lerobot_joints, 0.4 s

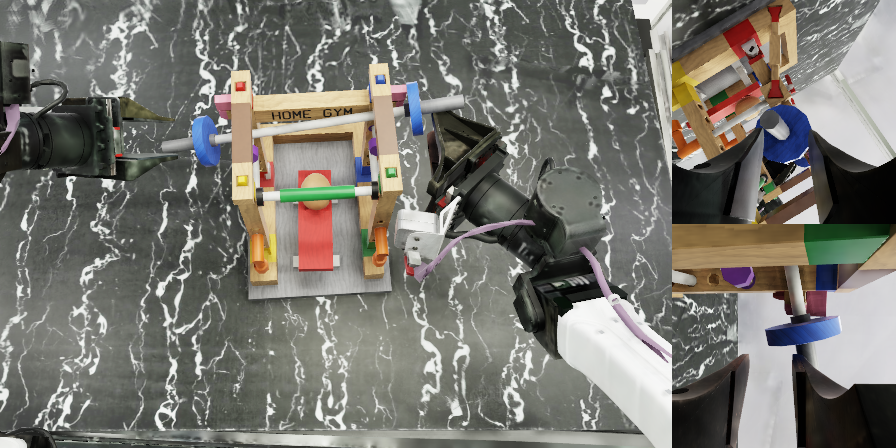R joints 15 84 34 40 -33 -88, 398 -137 202, 66 74 -15, 20 2 98, 33. L joints -1 91 69 -35 28 -95, 385 184 183, 46 -48 -75, 86 5 50, 33. Camera 61 -27 803, 34 0 -94, 4 -100 2
{"right_j1.pos": 15.2, "right_j2.pos": 84.3, "right_j3.pos": 33.9, "right_j4.pos": 39.8, "right_j5.pos": -33.3, "right_j6.pos": -88.0, "right_grip.pos": 37, "left_j1.pos": -1.2, "left_j2.pos": 91.2, "left_j3.pos": 68.8, "left_j4.pos": -34.7, "left_j5.pos": 28.5, "left_j6.pos": -95.3, "left_grip.pos": 36}

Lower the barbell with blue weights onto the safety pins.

{"right_j1.pos": 15.1, "right_j2.pos": 84.9, "right_j3.pos": 34.0, "right_j4.pos": 37.0, "right_j5.pos": -33.9, "right_j6.pos": -87.5, "right_grip.pos": 38, "left_j1.pos": -1.2, "left_j2.pos": 91.2, "left_j3.pos": 68.8, "left_j4.pos": -34.7, "left_j5.pos": 28.5, "left_j6.pos": -95.3, "left_grip.pos": 37}
